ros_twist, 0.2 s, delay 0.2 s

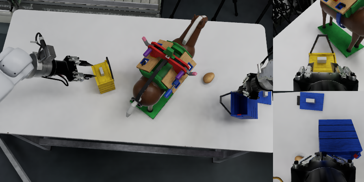R 558 -417 114, 16 14 -98, -99 4 -15, 4. L 612 146 142, 27 -66 -70, -93 -38 -1, 46. Camera 184 -41 1081, 35 1 -94, 4 -100 0

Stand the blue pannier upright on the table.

right_twist: {linear: {x: 0.021, y: 0.000, z: 0.015}, angular: {x: 0.65, y: -0.01, z: -0.27}}
right_gripper: {position: 0.000}
left_twist: {linear: {x: 0.000, y: 0.000, z: 0.000}, angular: {x: 0.00, y: 0.00, z: 0.00}}
left_gripper: {position: 0.047}
